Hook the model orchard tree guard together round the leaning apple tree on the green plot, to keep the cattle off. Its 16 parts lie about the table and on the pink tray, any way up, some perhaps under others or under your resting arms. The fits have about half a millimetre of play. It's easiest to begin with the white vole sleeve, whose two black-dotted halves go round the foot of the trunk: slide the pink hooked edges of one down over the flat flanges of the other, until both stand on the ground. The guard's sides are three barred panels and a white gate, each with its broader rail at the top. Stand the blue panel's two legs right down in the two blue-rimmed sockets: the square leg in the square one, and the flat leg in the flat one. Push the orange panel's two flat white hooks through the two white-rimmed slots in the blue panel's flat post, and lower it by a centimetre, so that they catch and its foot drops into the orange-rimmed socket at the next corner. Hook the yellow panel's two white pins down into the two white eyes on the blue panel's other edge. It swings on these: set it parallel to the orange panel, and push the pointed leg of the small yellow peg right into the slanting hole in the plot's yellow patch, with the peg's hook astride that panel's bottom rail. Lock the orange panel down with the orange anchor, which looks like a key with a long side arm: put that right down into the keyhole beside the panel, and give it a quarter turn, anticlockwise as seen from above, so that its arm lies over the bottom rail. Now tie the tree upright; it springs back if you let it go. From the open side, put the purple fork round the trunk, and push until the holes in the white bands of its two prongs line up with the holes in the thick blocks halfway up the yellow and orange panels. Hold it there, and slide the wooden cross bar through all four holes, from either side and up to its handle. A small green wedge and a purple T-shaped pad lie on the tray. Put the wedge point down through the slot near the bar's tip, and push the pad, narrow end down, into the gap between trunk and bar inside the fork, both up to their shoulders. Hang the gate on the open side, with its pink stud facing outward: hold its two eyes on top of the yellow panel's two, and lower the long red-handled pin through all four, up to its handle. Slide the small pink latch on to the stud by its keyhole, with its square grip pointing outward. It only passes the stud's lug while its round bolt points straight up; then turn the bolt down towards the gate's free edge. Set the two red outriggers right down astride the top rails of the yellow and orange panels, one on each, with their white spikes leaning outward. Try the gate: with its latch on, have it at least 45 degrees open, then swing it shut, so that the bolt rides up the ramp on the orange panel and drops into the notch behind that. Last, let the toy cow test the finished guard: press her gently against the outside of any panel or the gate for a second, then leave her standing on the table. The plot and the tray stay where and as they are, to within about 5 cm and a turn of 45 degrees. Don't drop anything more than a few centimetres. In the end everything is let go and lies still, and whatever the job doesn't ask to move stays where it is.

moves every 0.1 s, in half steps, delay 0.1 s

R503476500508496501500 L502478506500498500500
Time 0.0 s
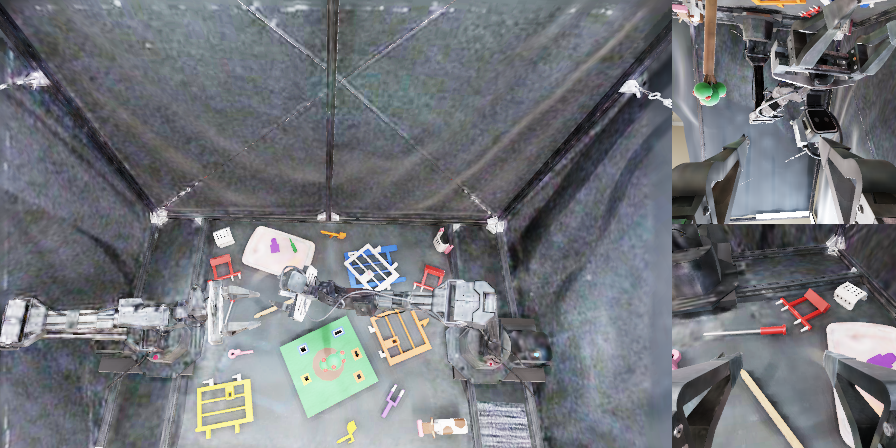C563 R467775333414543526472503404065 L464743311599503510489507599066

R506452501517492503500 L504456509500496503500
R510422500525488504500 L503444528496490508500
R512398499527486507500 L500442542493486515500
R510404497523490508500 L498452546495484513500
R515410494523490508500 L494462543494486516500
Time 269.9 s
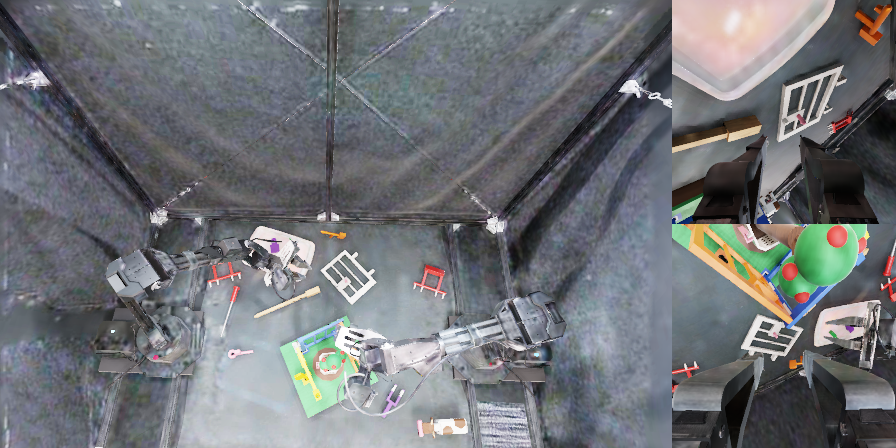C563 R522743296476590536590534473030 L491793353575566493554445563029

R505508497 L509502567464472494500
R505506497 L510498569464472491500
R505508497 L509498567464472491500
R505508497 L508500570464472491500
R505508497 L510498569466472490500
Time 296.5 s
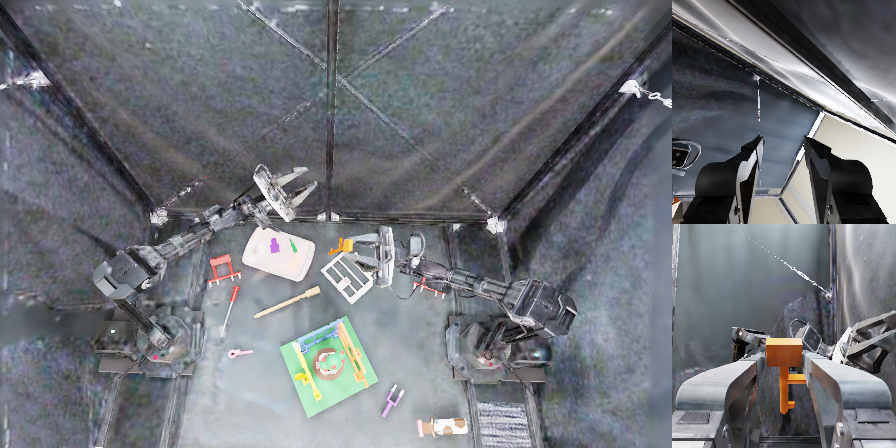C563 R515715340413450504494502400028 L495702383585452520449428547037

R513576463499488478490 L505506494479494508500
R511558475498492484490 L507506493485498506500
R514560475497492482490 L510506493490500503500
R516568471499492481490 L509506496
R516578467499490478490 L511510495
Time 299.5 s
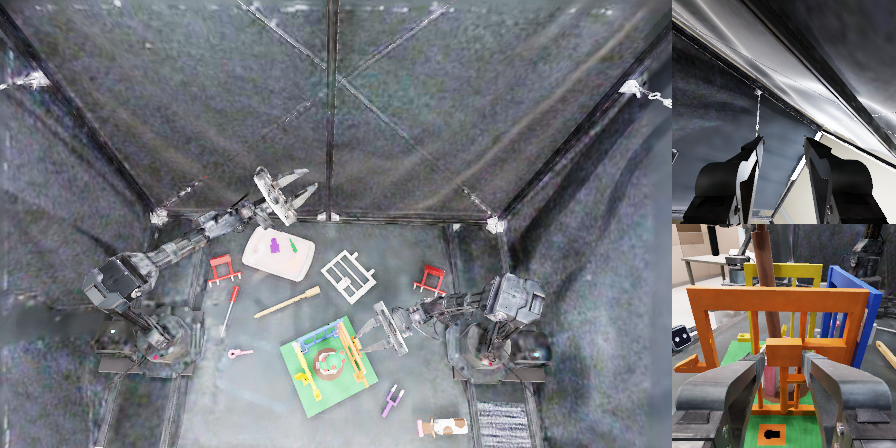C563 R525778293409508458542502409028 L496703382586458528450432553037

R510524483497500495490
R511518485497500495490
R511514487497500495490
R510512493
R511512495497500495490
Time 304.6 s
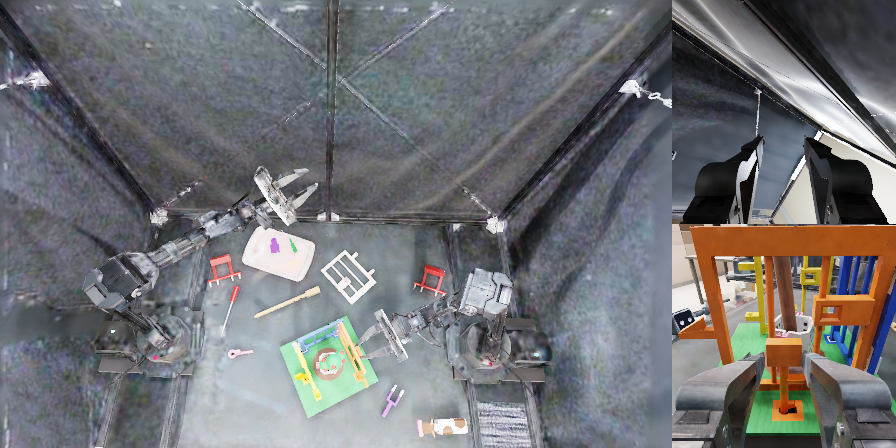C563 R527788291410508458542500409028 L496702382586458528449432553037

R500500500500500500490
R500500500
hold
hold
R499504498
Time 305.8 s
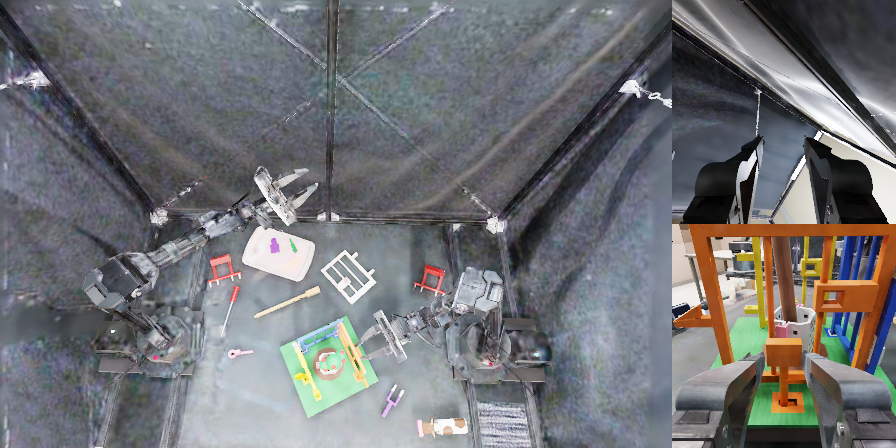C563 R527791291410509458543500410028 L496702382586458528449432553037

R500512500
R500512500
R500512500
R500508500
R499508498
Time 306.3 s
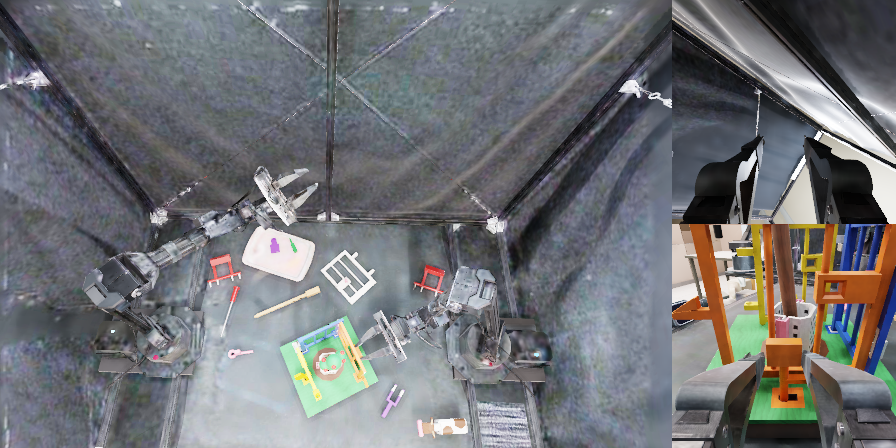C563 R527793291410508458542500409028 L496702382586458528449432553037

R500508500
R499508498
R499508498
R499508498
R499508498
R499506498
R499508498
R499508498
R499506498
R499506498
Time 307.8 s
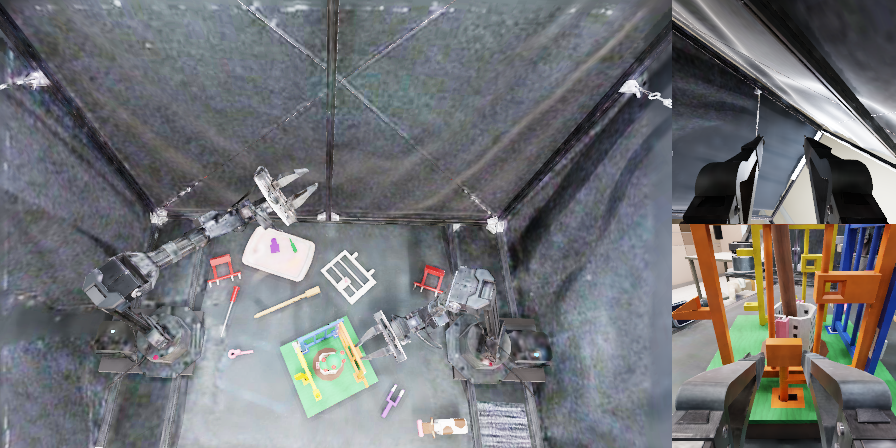C563 R527793291410508458542500409028 L496702382586458528449432553037

R499508498
R499508498
R499506498
R500508500
R499508498
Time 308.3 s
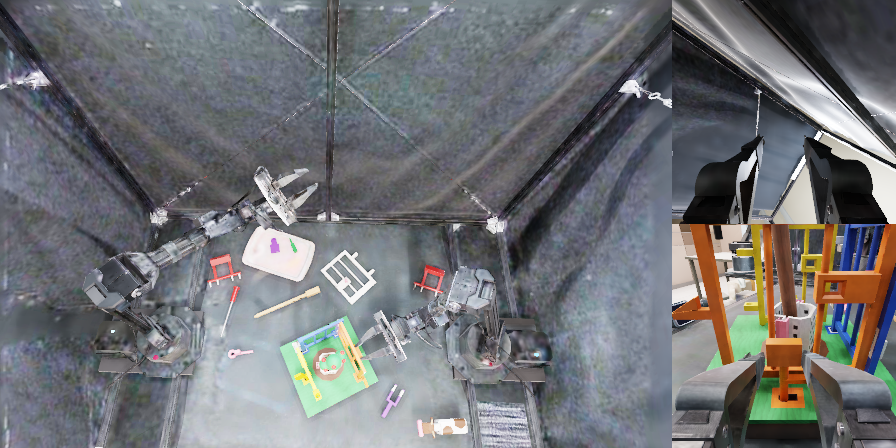C563 R527793291410508458542500409028 L496702382586458528449432553037

R499506498
R499506498
R499504498500486497490
R500502497500474497490
R502502499500468497490
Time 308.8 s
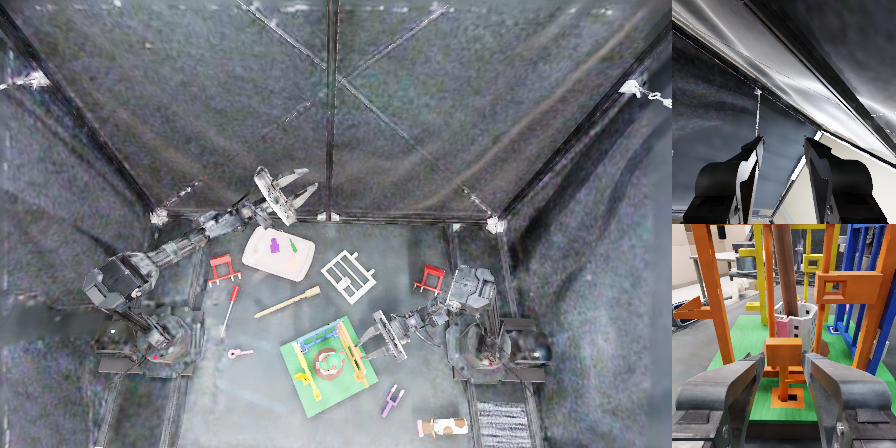C563 R527793291412508454546499411028 L496702382586458528449432553037

R502502499502466499490
R502502499502466499490
R502502499502466499490
R502502499502464499490
R502502499500464497490
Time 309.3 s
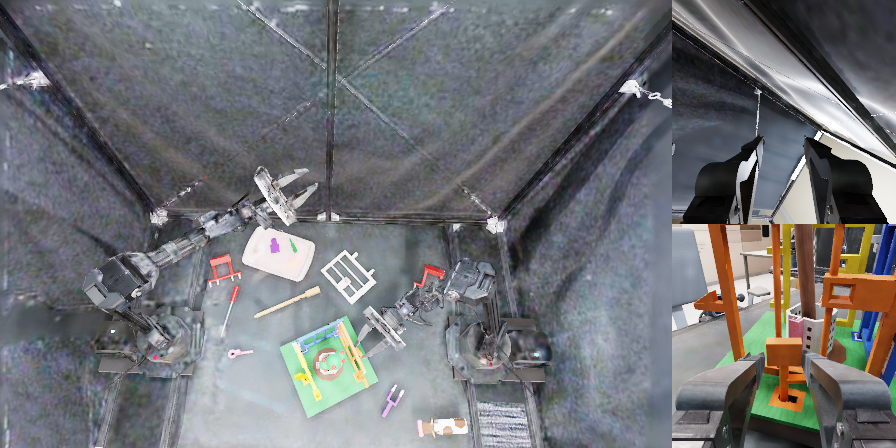C563 R527793290428509432569499427028 L496702382586458528449432553037

R503502500502464499490
R501502502502466499490
R501502502502466499490
R501502502502466499490
R503502500502464499490
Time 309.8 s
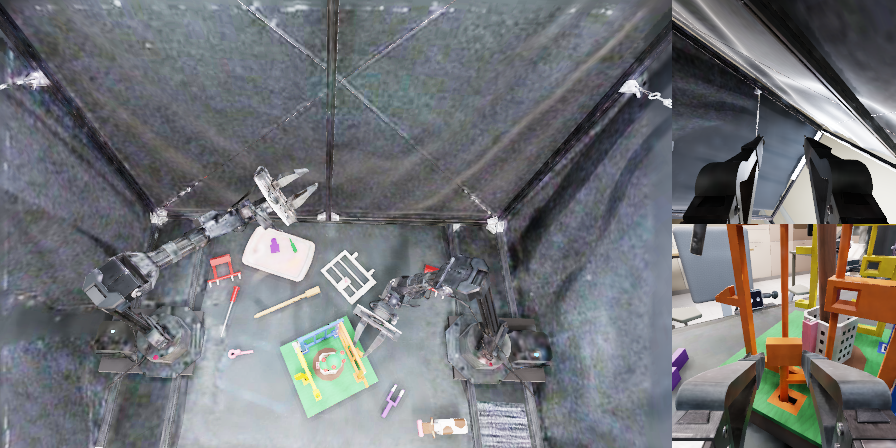C563 R527793290446509417584499445028 L496702382586458528449432553037

R503502500502464499490
R500502500500476500490
R500500500500490500490
hold
hold
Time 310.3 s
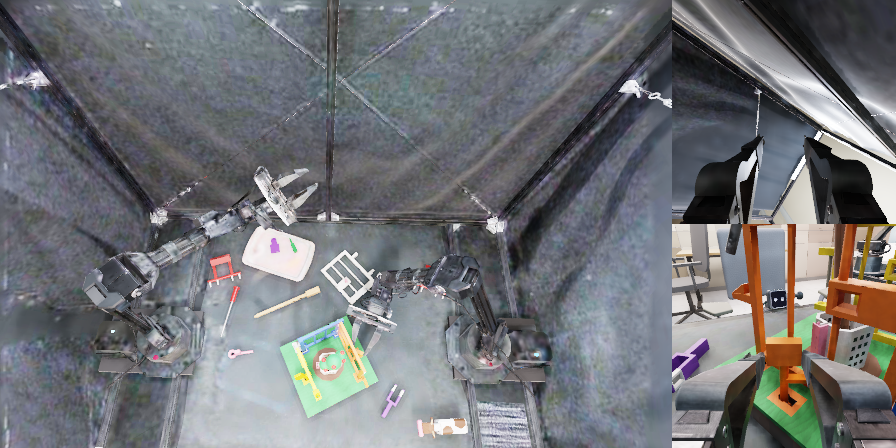C563 R527793290461508408592499460028 L496702382586458528449432553037

hold
R500500500502498499514
R500500500502498499510
R500500500502498499508
R496498501
R494498502
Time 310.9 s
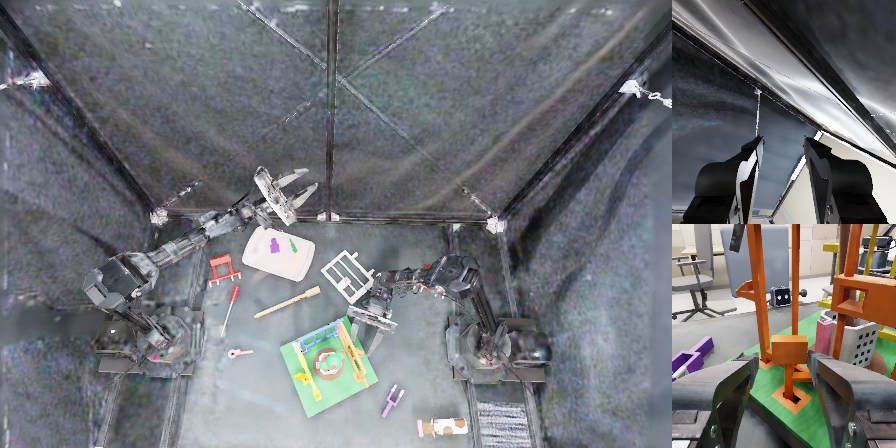C563 R528793290463509408593498462037 L496702382586458528449432553037

R494498502
R492496503
R492496503
R494496502
R494496502
R494496502
R494496502
R494496502
R494496502
R494496502
R494496502
R494496502
R494496502
R497498502
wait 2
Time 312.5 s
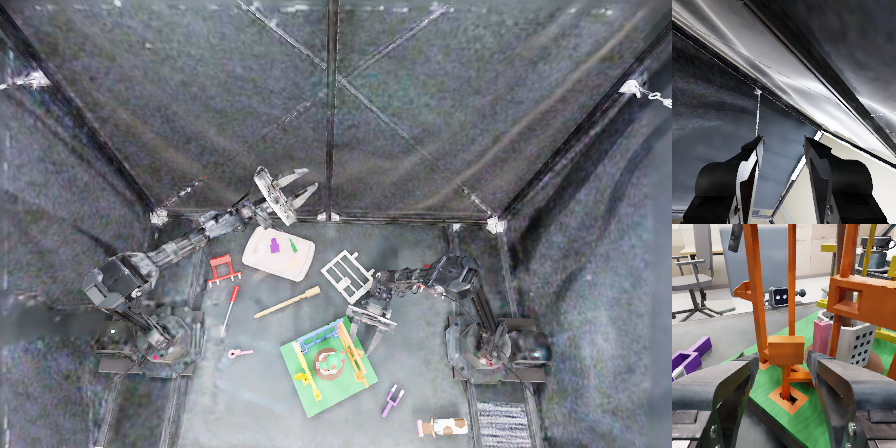C563 R527793290462509408592498462037 L496702382586458528449432553037

R509496523 L510518497490496510500
R518494546 L521534495479492522500
R525476566498506501500 L521540485474492526500
R525460576497512500500 L515538480473492524500
R521458564498510501500 L508532484480492520500
R514450537494520502500 L504540485476492522500
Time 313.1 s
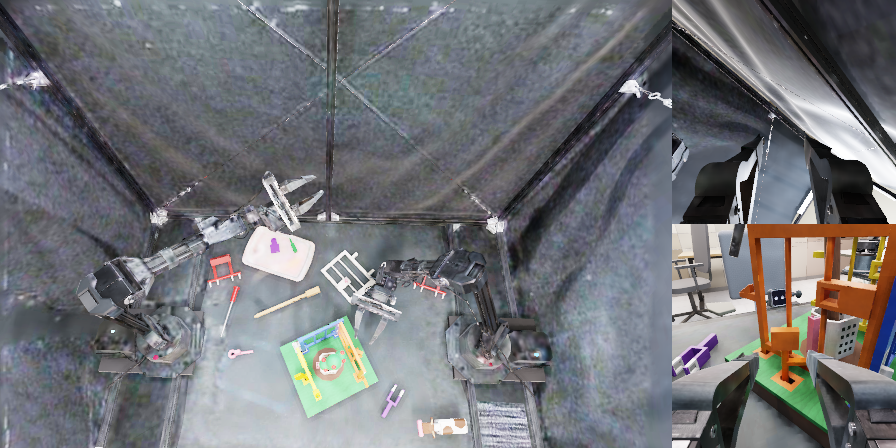C563 R532789301459508409591497459037 L500710381590478539457433561037

R506440515490532500500 L504550482473490524500
R502440503487540499500 L501558477470490527500
R503448500486544498500 L500562473468490528500
R502458503485546496500 L496568473468490530500
R504464502485546496500 L493568473468490530500
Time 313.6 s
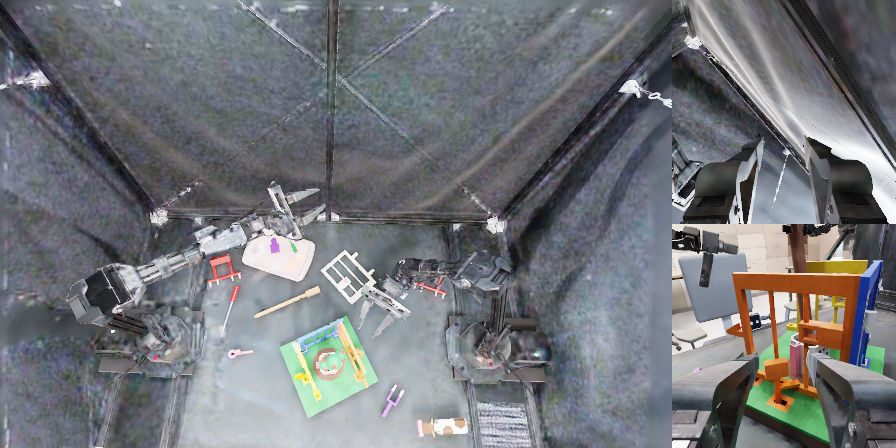C563 R531778302439502421579494439037 L501721378588503547464439571037

R501460504484544499500 L490570473469490529500
R497456507487544502500 L487570472471490531500
R496448508486544508500 L486570470471488531500
R495444506487542512500 L485566469469488529500
R496440505489540515500 L487558468471490528500
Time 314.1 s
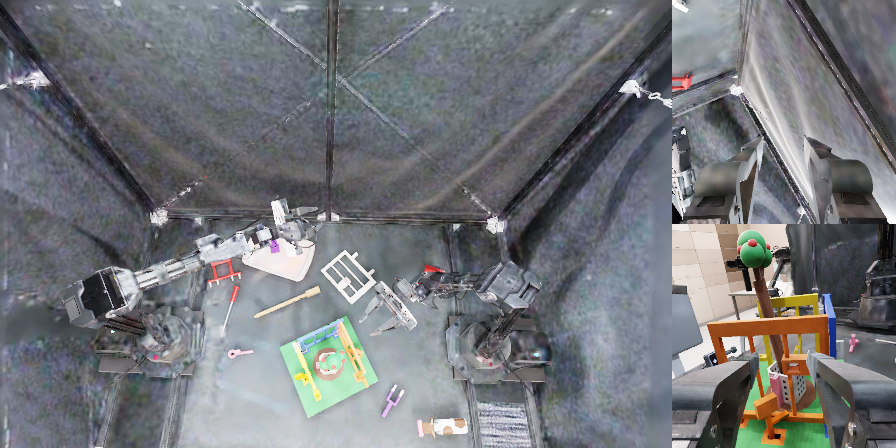C563 R530767304416493446555488417037 L499739372579536550471450582037

R497436507491540519500 L488554469473490527500
R503430510491538521500 L491556470471490528500
R507430513489536523500 L493562470471490528500
R512428516489534525500 L495564469471490528500
R516428518490534527500 L495564469471490528500
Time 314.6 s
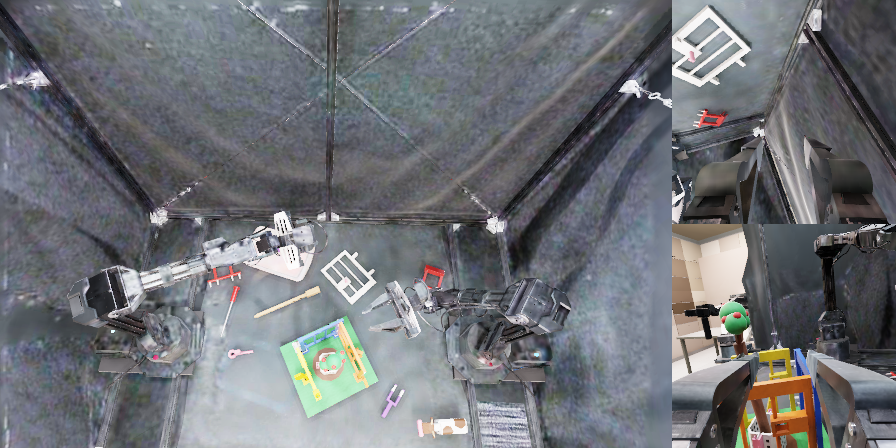C563 R530749306407472475529489405037 L496754364562565543473466590037

R523428518488532528500 L500560468472488530500
R528428519487530529500 L502562469472488530500
R520456515491520519500 L503538480481494518500
R523462518489522515500 L506538481481494518500
R528456522487526519500 L508548480479490522500
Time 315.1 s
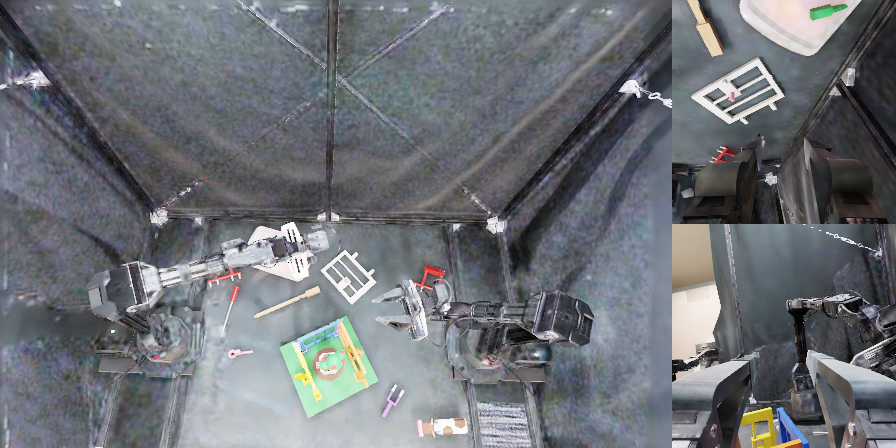C563 R535733310412452496512486402037 L495767358545583532471479594037

R530460525481530518500 L509562471474488529500
R531472529477532516500 L510564466472488530500
R519502530473532504500 L508564463472490530500
R508524529470532497500 L505564459474490529500
R492556516472528481500 L503564456474490529500
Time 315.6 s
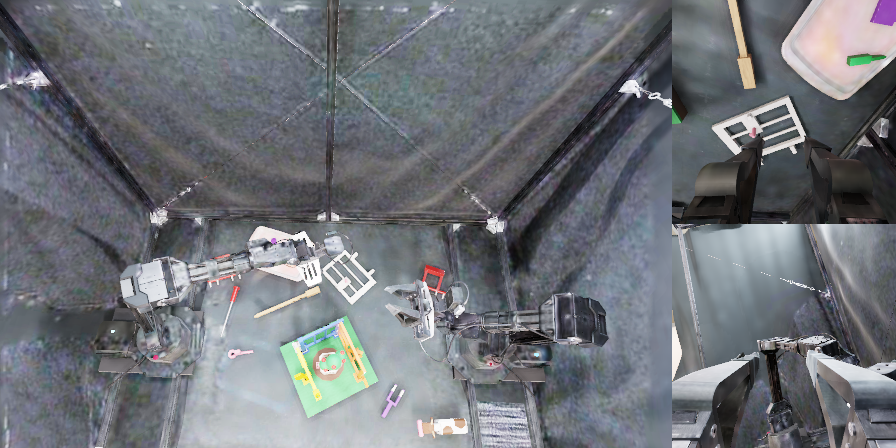C563 R540726315421444525492470405037 L496783351521596515465493594037

R479578505476524470500 L500566456475492530500
R480568500484514474500 L500542468484496522500
R481566494490510473500 L501546477489496515500
R478570486493508470500 L500556480491496511500
R476574477495506469500 L498566480490496514500
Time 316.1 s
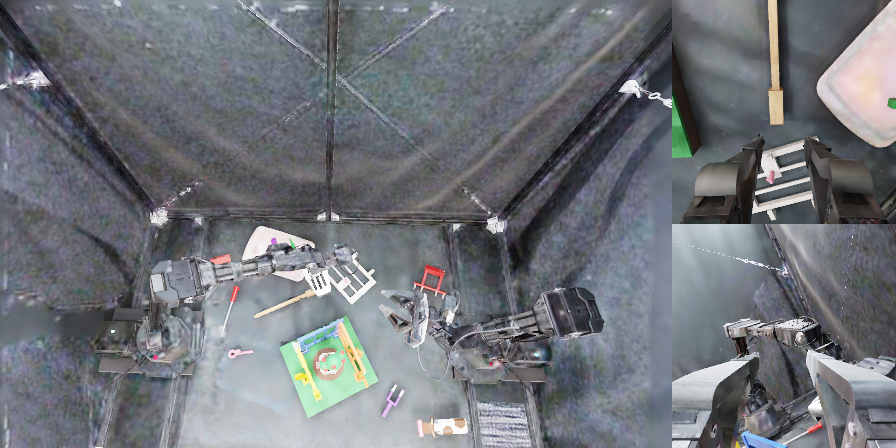C563 R537739315417462541474460412037 L496796343504600502461500592037

R476578470498504467500 L501540487496500508500
R477580467500502466500 L502512496
R478574466500500468500 L504496499
R482572464502500469500 L501494502
R485576459506500467500 L501492502
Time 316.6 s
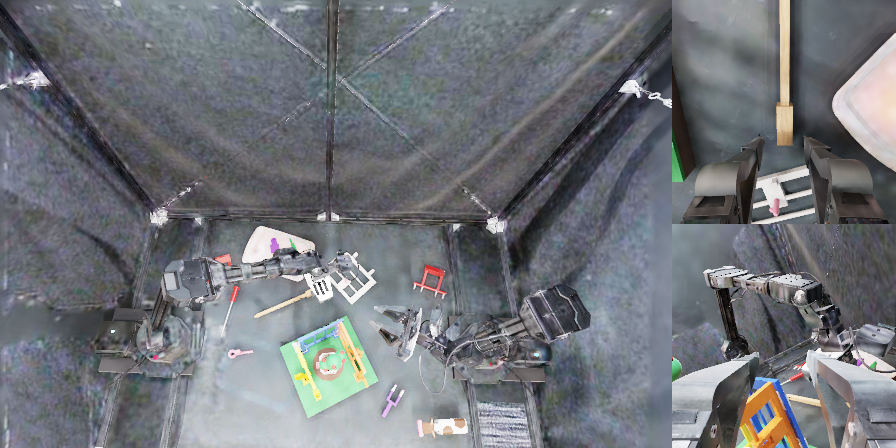C563 R534755309412483544463465414037 L495802341500600499460501592037

R488572459505498469500 L501492502
R491572457507496468500 L501494502
R494574457508496467500 L501492502
R497570458508496470500 L501494502
R501570457509494471500 L501494502
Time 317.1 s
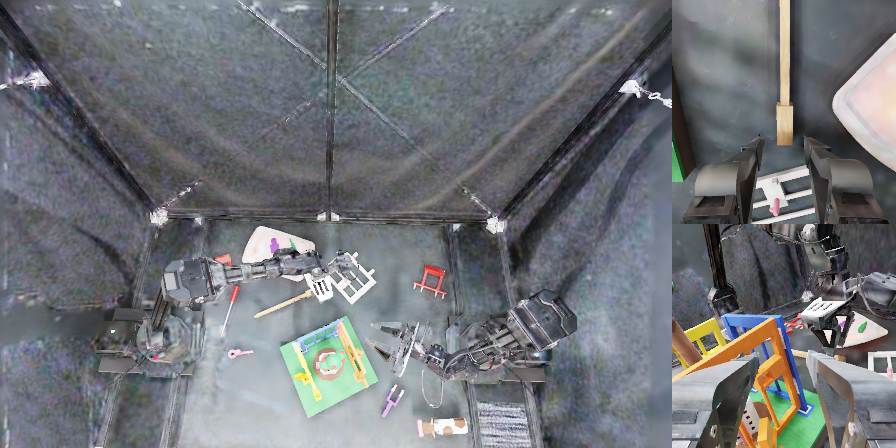C563 R533770300409503542458477412037 L495802341500600499460501592037

R506570457512494472500 L501494502
R505566459512494472500 L503494500
R505544472509494481500 L503494500
R506538478508496484500 L501494502
R506534481508496484500 L500496500
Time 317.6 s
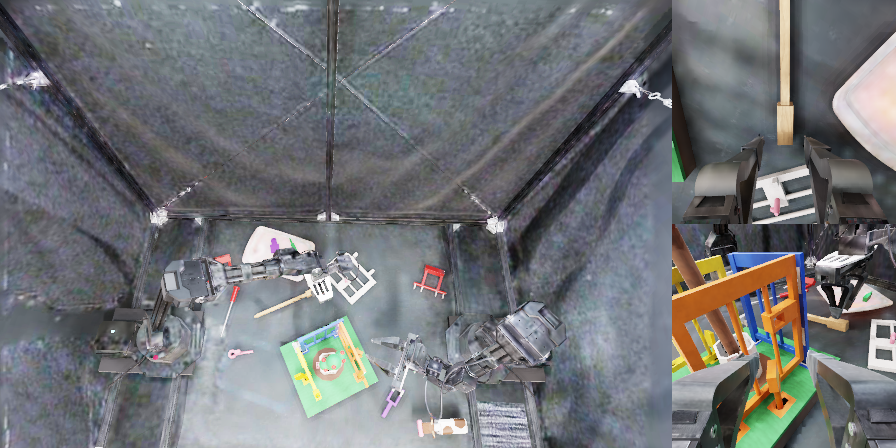C563 R534781293410516540458489410037 L496802341500600499460501592037

R506534478508496484500 L501494502
R506530481506496488500 L500496500
R504524485506496491500 L501494502
R503520488506496491500 L501494502
R505520489506496491500 L501496502
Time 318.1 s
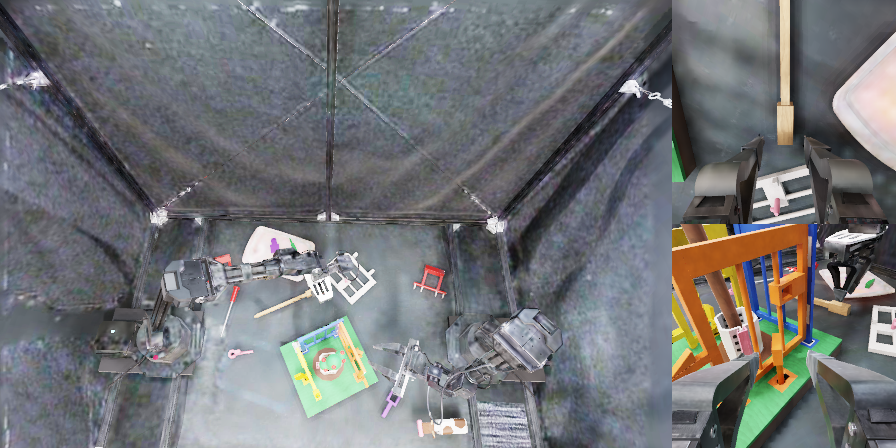C563 R536786290411522539459495409037 L496802341500600499460501592037

R503520488507496493500 L500496500
R503520488505496494500 L500496500
R503516490505498494500 L503494500
R501510494504498495500 L500496500
R499506496 L500496500
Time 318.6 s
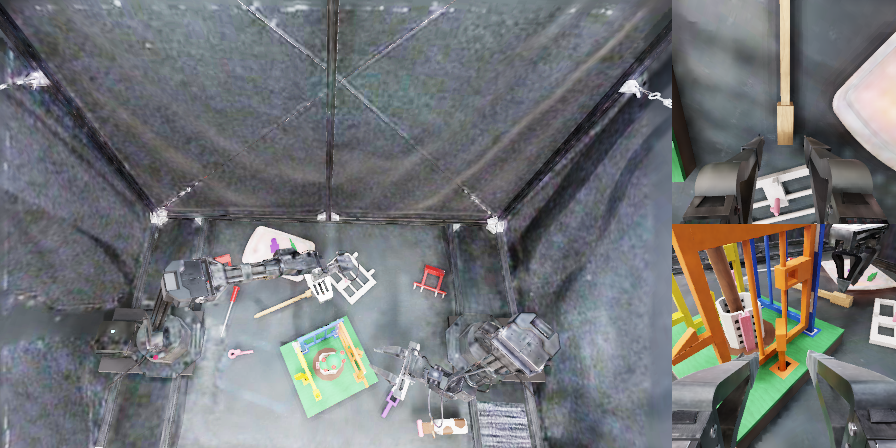C563 R537789288411525539459498409037 L496802341500600499460501592037

R498504497 L501494502
R499502498 L500496500
L501494502
L501494502
L500496500
L501496502
L501494502
L501496502
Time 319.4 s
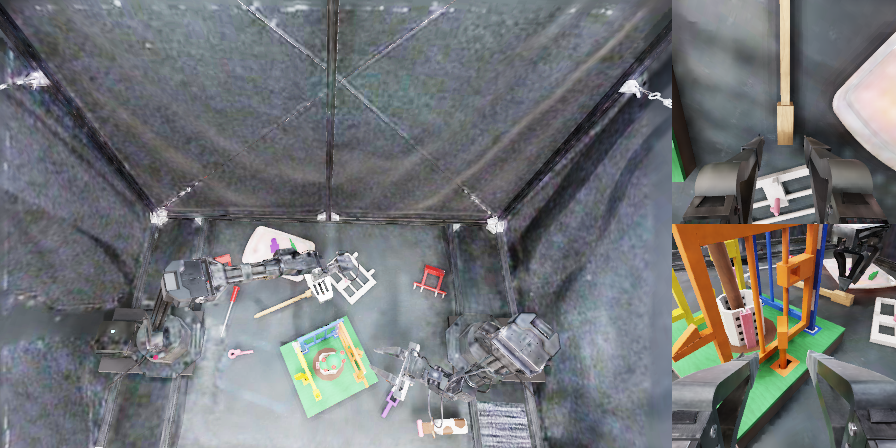C563 R536790288411525539460499408037 L496802341500600499460501592037

L500496500
L500496500
L501494502
L500496500
L500496500
L501494502
L501494502
L500496503
L501496502
L500496500
L500496500
L501494502
L501494502
L500496500
L500496500
R494502502501502502500 L500496500
R488504504501504502500 L500496500
R488502504 L500496500
R486500505498506501500 L503494500
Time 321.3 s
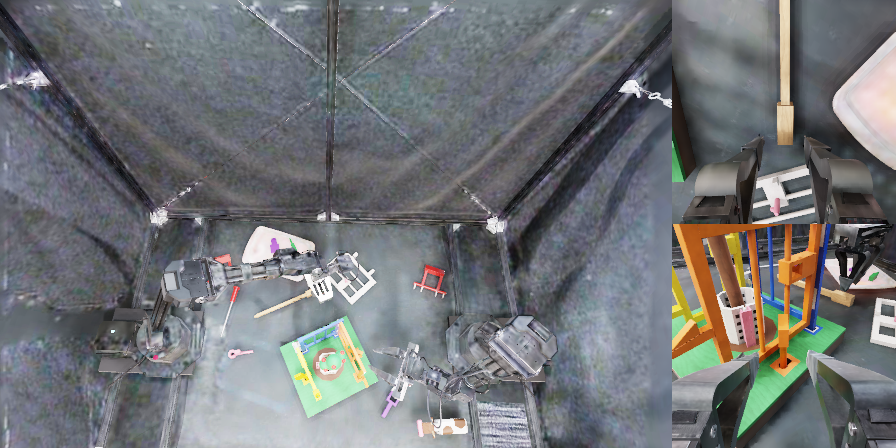C563 R536791288412525539459501409037 L496802341500600499461501592037

R483500504498506501500 L501494502
R487498502 L501496502
R486500505 L501494502
R485502506 L500496500
R486502505 L501494502
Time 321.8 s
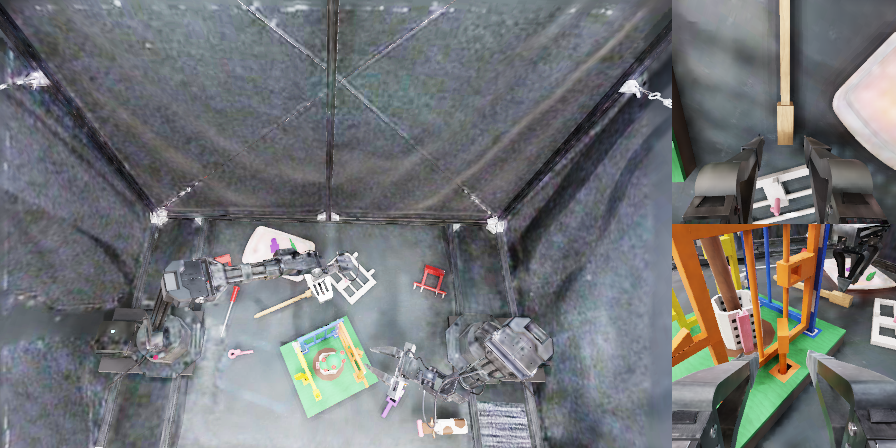C563 R533791289413525541457501410037 L496802341500600499461501592037

R485500503 L501494502
R484500502
R487500502 L501494502
R487500502
R485500503
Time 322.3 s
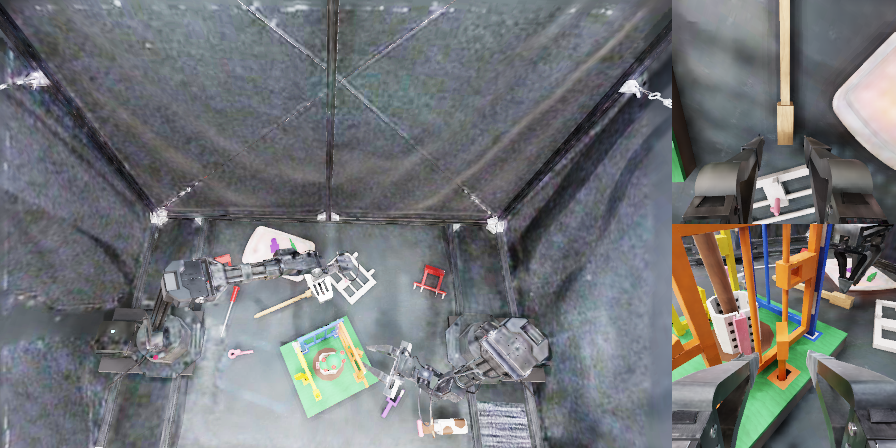C563 R531792290413525542457501410037 L496802341500600499461501592037

R483500504
R485500503 L501496502
R488500501 L501496502
R494498499
R496498501
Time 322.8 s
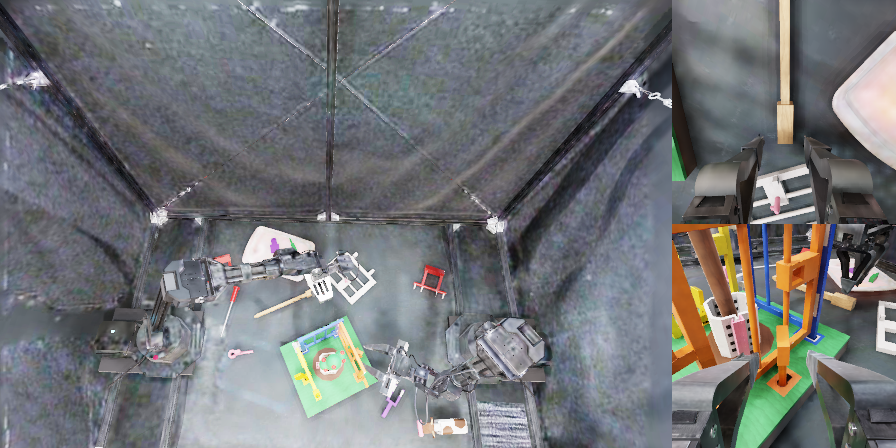C563 R529792291413525542457501410037 L496802341501600500461501592037

R497498500
R497496500
R497498500
hold
R496498498
R496498498
R497496500
R497496500
R497496500
R497496500
R497496500
R497496500
R496496498
R497496500
R497496500
R497496500
R497496500
R497496500
R496496498
R497496500
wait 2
R497496500498502501463
R498498501498502501463
R497498500498500501478
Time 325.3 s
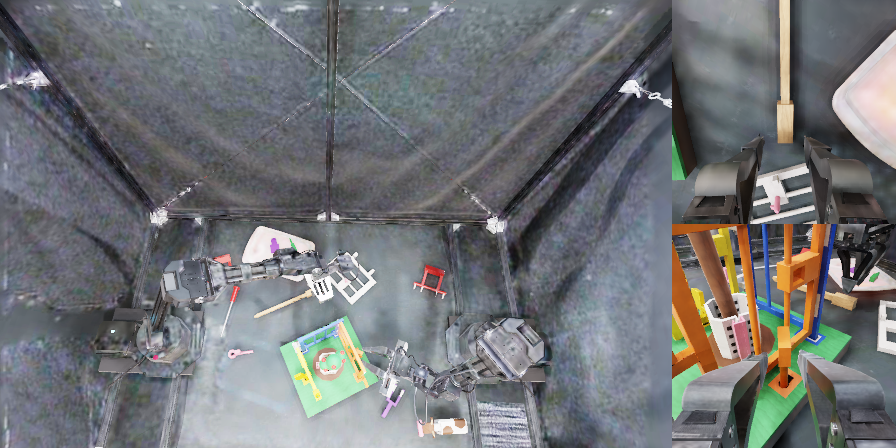C563 R529792291413525542457500410010 L496801341501600500461501592037

R499498498498500501491
R498498501498500501491
R497498500498500501491
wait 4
R500500500498486501491
R500500500500474500491
R500500500500464500491
R500500500503462500491
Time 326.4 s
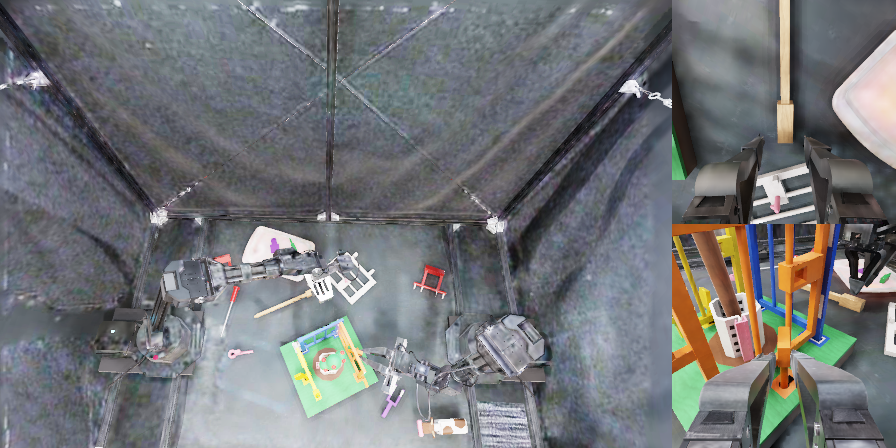C563 R529792291408525531467499405010 L496801341501600500461501592037

R500502500503460500491
R502500499503462500491
R502502499502464499491
R503502498502464499491
R503502498504464499491
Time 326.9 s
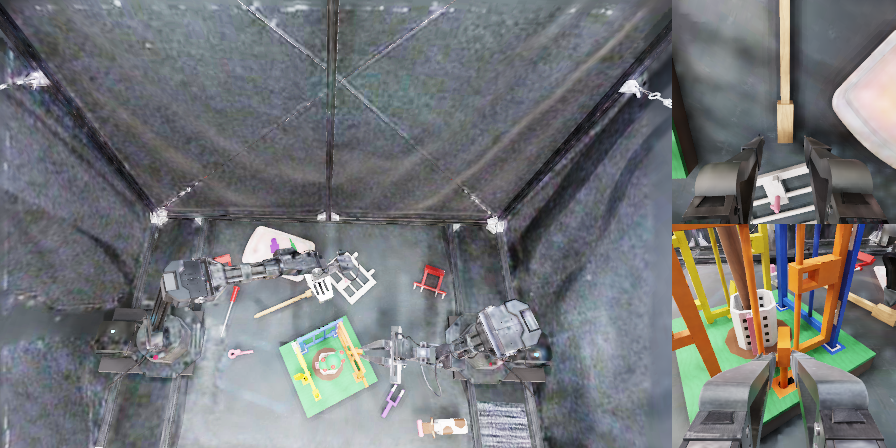C563 R528792292403525505494498400010 L496801341501600500461501592037

R502500496504464499491
R503500498503466500491
R503500498503466500491
R502502496503464500491
R502502496502464499491
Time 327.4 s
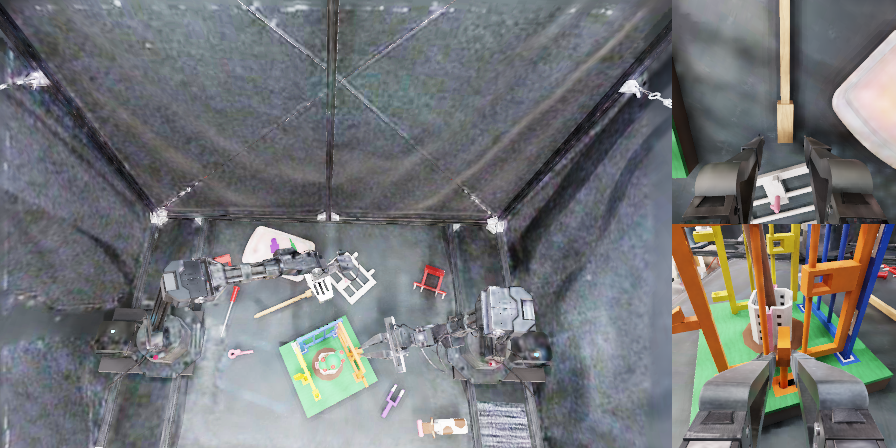C563 R528792292405525483518499402010 L496801341501600500461501592037

R503502498502464499491
R503502498502462499491
R502502496501474502491
R502502496501488502491
R503502498
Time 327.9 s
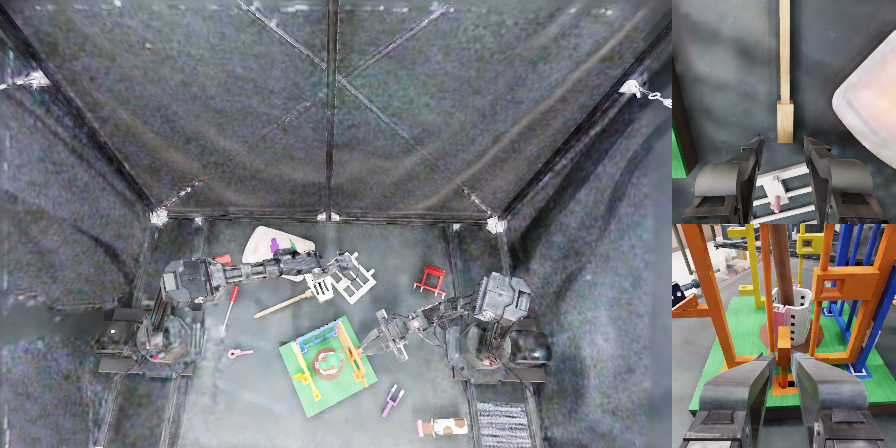C563 R528792292411525462540500408010 L496801341501600500461501592037

R502502496
hold
hold
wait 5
R502500499500500500524
R502502499499500498524
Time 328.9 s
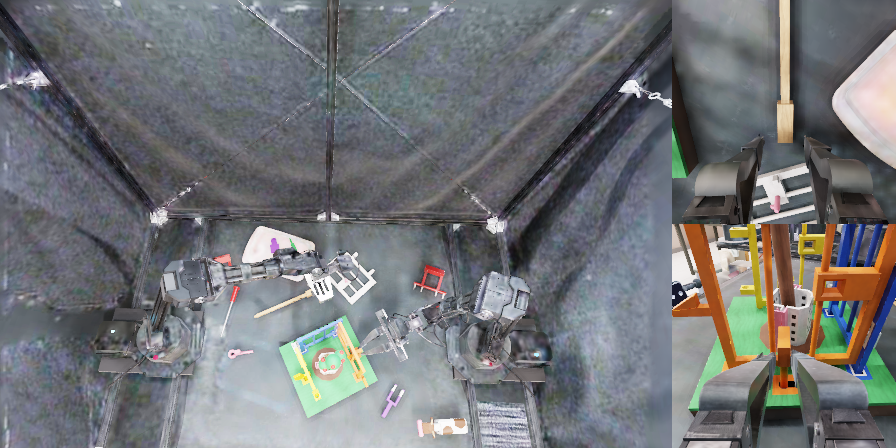C563 R528792292411524461540500409015 L496801341501600500461501592037

R502502499499500498518
hold
hold
hold
hold
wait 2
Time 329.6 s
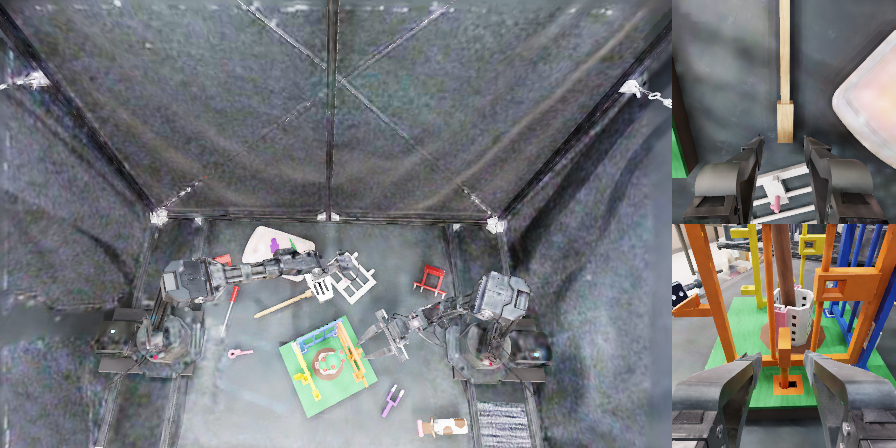C563 R528792292411524461541500409032 L496801341501600500461501592037

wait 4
L502506499
L504510502
L503512500
L503518500
L504524502
L503522500
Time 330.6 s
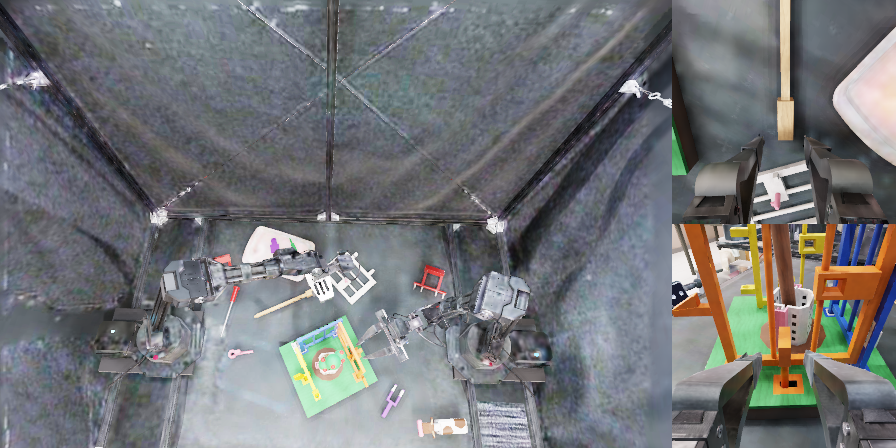C563 R528792292411525461540500409032 L497802341502600500461501592037

L500526500
L498528501
L498528501
L497528500
L496532498
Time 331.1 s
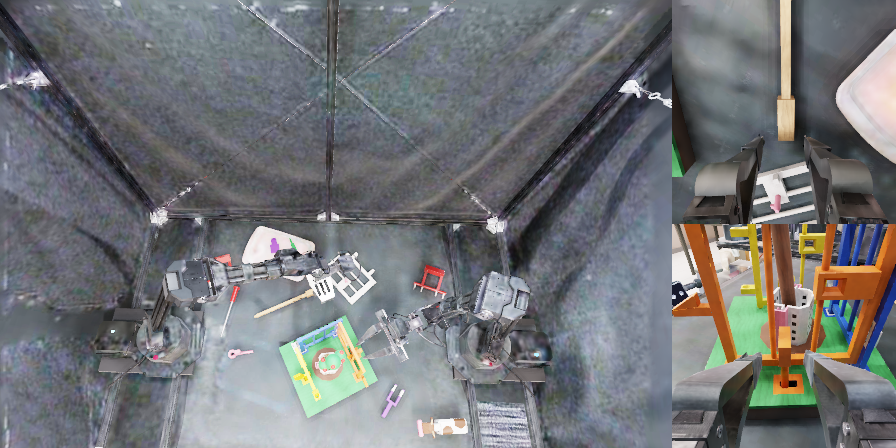C563 R528792292411525461540500409032 L498803342503600500461501592037

L496530498
L492532499497498507500
L490534497497500507500
L493532497
L493532497
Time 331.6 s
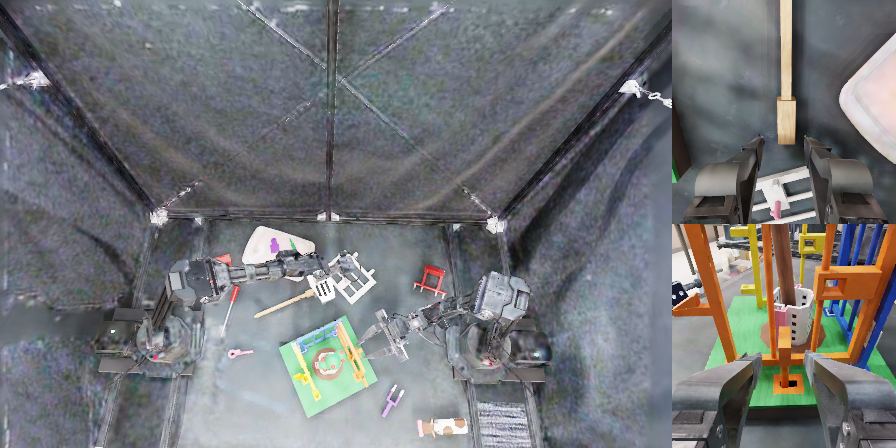C563 R528792292411525461540500409032 L498806342502600500461501592037

L493528497
L490524497
L490522497
L490522497
L490522497
L489522495
L489522495
L489522495
L489522498
L489520498
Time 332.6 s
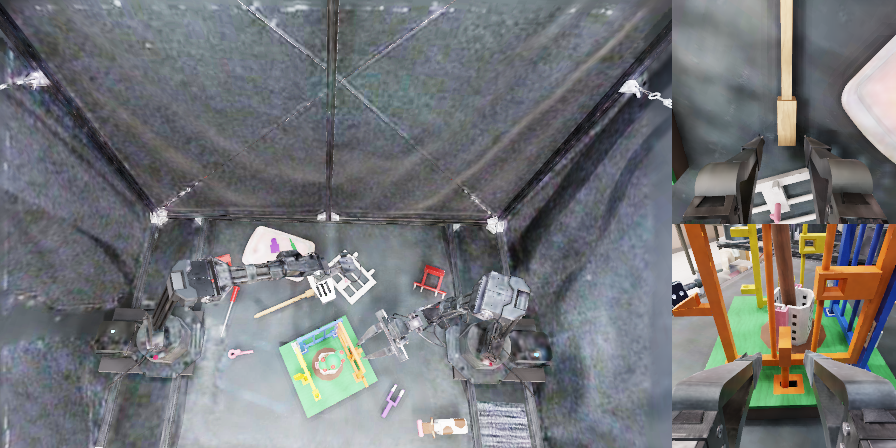C563 R528792292411525461541500409032 L498808342502600500461501592037

L490518497
L490516497
L490516497
L490516497
L490516497
L493512497
L497506500
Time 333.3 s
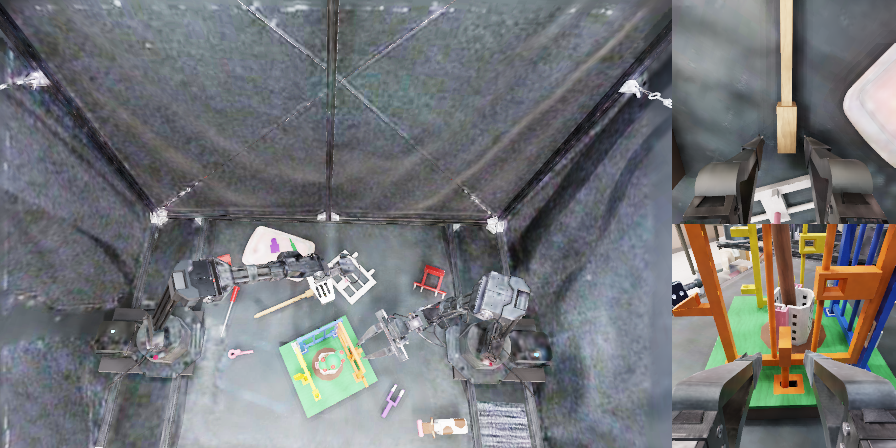C563 R528792292411525461541500409032 L497809341501600499461501592037

hold
hold
hold
L500500500502500499463
L498500501500500500463
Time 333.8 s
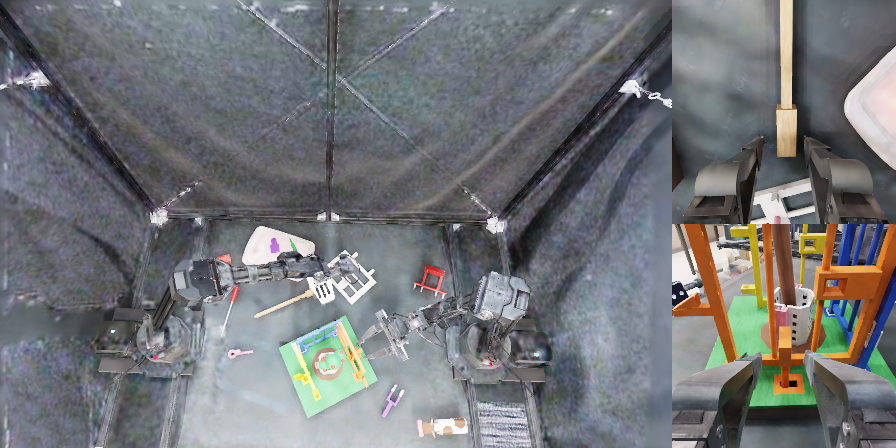C563 R528792292411525461541500409032 L497810341500600499461501592030

L500498500499500498478
L500500500500500500485
L500500500500500500485
L500498500502500499485
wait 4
R521494512 L500472500
R545488522 L500448500
